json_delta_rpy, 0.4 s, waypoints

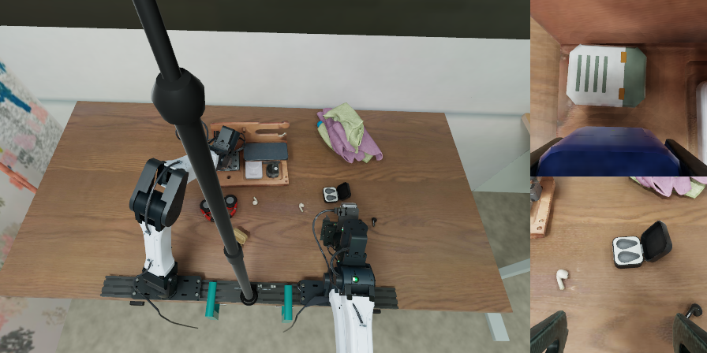R 194 -255 147, 83 -3 -56, -3 -100 2, 63. L 438 111 61, 49 2 -87, 7 -100 2, 58. Camera -152 -36 1001, 49 0 -87, 3 -100 1

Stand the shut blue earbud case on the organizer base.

{"right": {"position": {"x": -0.3, "y": 0.0, "z": -0.3}, "rotation": {"roll": 0.0, "pitch": 0.0, "yaw": 0.1}}, "left": {"position": {"x": 8.0, "y": 4.0, "z": -17.7}, "rotation": {"roll": 0.2, "pitch": 1.3, "yaw": 0.6}, "grip": 0.59}}
